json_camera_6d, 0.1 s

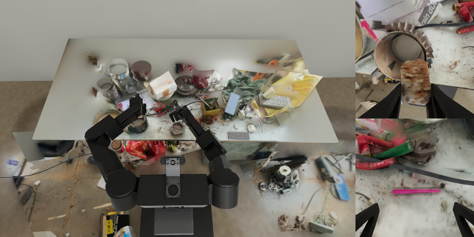R -7 -38 1422, -32 -6 94, 84 -48 26, 98. L -254 -25 1282, -6 43 90, 99 -9 11, 39. Camera 1293, 0 -47 -88
{"right": {"position": [-0.007, -0.038, 1.422], "rotation": [-0.434, -0.877, -0.207, 0.841, -0.476, 0.257], "gripper": 0.098}, "left": {"position": [-0.254, -0.025, 1.282], "rotation": [-0.127, -0.900, 0.417, 0.990, -0.088, 0.112], "gripper": 0.039}}

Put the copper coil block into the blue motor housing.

{"right": {"position": [-0.009, -0.040, 1.431], "rotation": [-0.439, -0.876, -0.199, 0.841, -0.479, 0.252], "gripper": 0.100}, "left": {"position": [-0.278, -0.033, 1.287], "rotation": [-0.204, -0.866, 0.457, 0.975, -0.138, 0.173], "gripper": 0.000}}
